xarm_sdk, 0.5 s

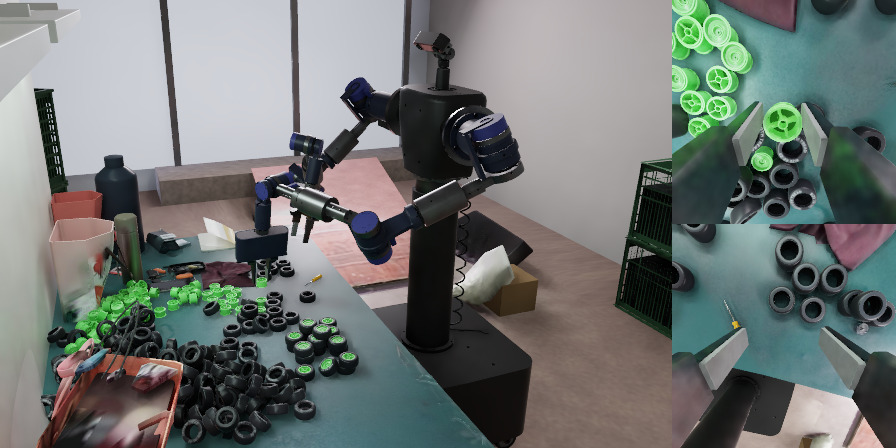R 387 -135 131, 25 6 -97, 26 -97 1, 68. L 568 40 79, 2 -21 -98, -100 -8 -1, 34. Camera 938 1739 885, -32 -88 -34, -94 34 0
right.set_servo_cartesian([386.7, -134.8, 131.5, 179.6, -14.9, 15.0])
right.set_gripper_position(641)
left.set_servo_cartesian([567.7, 39.7, 78.8, -179.7, -12.4, -85.2])
left.set_gripper_position(323)

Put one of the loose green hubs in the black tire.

right.set_servo_cartesian([386.8, -136.0, 131.2, 179.5, -14.8, 15.0])
right.set_gripper_position(645)
left.set_servo_cartesian([456.8, 71.2, 88.5, -179.8, -12.2, -84.9])
left.set_gripper_position(244)
